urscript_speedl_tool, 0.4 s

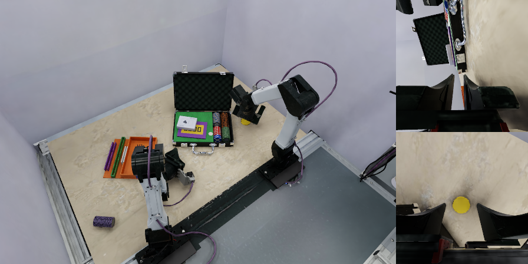R 266 953 848, 30 79 54, 86 2 -51, 85. L -94 936 612, 52 24 82, -13 97 -20, 22. Camera 980, 1 78 62, 100 -1 0

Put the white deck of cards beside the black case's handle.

speedl(in_tool([0.036, -0.048, -0.103, 0.42, 0.10, -0.11]), a=5) # right
rq_move(0) # right
speedl(in_tool([0.000, 0.001, 0.000, 0.00, 0.00, -0.01]), a=5) # left
rq_move(188) # left
